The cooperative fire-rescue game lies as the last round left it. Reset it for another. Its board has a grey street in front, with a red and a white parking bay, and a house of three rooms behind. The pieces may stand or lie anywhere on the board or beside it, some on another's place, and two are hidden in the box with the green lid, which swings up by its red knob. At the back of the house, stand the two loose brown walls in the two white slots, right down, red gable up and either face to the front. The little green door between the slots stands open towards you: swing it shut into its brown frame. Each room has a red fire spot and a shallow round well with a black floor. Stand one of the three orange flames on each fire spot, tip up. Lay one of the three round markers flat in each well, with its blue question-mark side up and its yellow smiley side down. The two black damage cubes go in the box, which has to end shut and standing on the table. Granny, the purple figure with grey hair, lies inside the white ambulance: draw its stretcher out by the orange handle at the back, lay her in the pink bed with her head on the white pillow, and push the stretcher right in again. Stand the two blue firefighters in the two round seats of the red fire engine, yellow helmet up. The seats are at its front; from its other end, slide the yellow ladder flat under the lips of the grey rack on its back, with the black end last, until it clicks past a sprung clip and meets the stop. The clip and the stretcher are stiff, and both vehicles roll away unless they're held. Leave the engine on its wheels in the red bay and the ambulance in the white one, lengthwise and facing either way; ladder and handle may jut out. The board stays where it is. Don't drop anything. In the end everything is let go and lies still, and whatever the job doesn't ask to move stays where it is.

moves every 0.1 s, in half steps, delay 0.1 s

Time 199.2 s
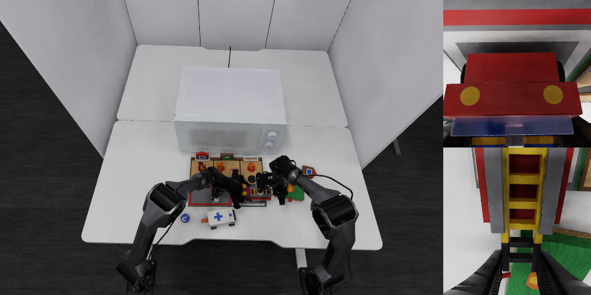C558 R568756353517598498501501600030 L539760353571570499501500600062

R468502498501498508490
R468502500503498510490
R480502501503498510490
R490502503503498510490
R498504502503498510490
R506502502503498508490
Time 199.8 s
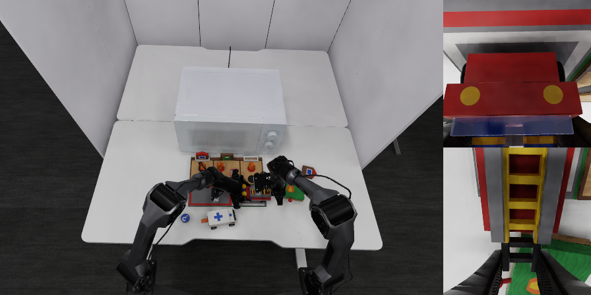C558 R568757353516599498501502600030 L539760353571570499501500600062

R504502502503500508490
R500500502502500506490
hold
hold
hold
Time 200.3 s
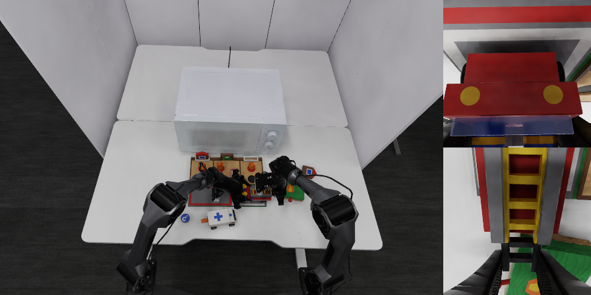C558 R568757353515599498501502600030 L540760353571571500501500600062

R498500500502500504515
R498500500502500504515
R498500500502500502510
hold
hold
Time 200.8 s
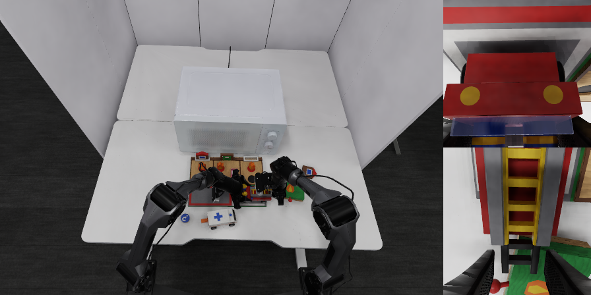C558 R568757353513599500500500600043 L540760353571571500501500600062

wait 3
R500482500504500502500
R496466498508498503500
R499444492519516511500
R503430486525536516500
R512432471526560522500 L498484500502500498490
